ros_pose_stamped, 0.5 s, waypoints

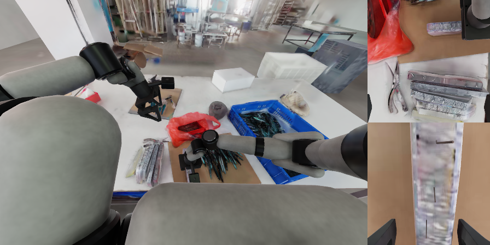R 334 12 59, 0 -2 -100, -16 99 -2, 49. L 429 149 356, 4 -42 -91, -100 -10 0, 89. Base. Camera 65 62 676, 69 -2 -72, 1 -100 4
right_pose: {position: {x: 0.3343, y: 0.0120, z: 0.0587}, orientation: {x: 0.082, y: -0.997, z: 0.010, w: 0.001}}
right_gripper: {position: 0.0489}
left_pose: {position: {x: 0.4288, y: 0.1495, z: 0.3563}, orientation: {x: 0.723, y: -0.656, z: 0.160, w: 0.144}}
left_gripper: {position: 0.0890}
base: {forward: 0.0000, left: 0.0000, turn_left: 0.000}

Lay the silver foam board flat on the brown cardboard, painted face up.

right_pose: {position: {x: 0.3331, y: 0.0136, z: 0.0577}, orientation: {x: 0.082, y: -0.997, z: 0.007, w: 0.001}}
right_gripper: {position: 0.0502}
left_pose: {position: {x: 0.4287, y: 0.1495, z: 0.3561}, orientation: {x: 0.723, y: -0.656, z: 0.159, w: 0.145}}
left_gripper: {position: 0.0896}
